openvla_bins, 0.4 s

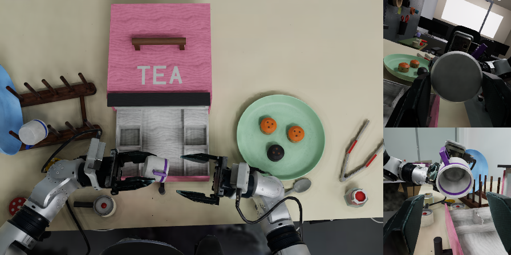R -14 90 817, -95 -22 -22, 15 -94 30, 61. L -77 77 805, 98 -6 -18, -6 81 -59, 45. Camera 930, 0 -27 -96

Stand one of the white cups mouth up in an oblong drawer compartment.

108 124 123 127 121 129 184 128 128 128 128 128 128 0
